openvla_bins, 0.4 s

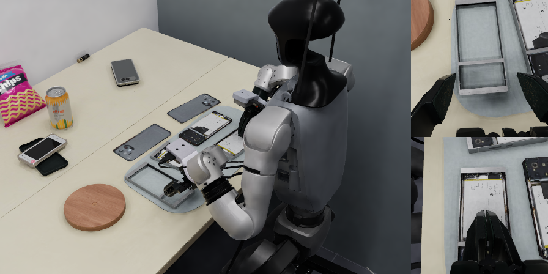R 100 -14 1459, -44 90 5, -74 -40 55, 2. L -62 113 1276, -46 37 81, 68 -43 59, 81. Camera 910, 0 -79 -61

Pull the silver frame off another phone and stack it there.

128 128 128 127 128 128 4 158 99 161 139 207 188 255
